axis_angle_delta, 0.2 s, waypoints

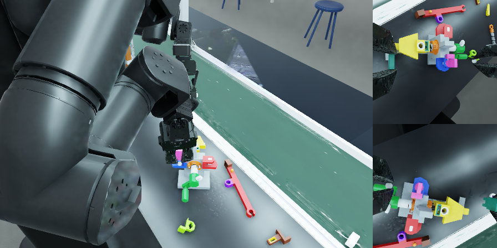R 91 -180 148, 15 21 -97, 90 -42 5, 11. L 211 -15 158, -29 -40 -87, -79 61 -1, 26. Camera -169 -601 717, 42 62 -66, 83 -56 0

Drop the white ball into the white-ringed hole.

right position: 6.1 1.7 3.1; rotation: -0.08 -0.09 0.99 11.2; gripper: 0.0
left position: 0.0 0.0 0.0; gripper: 0.0
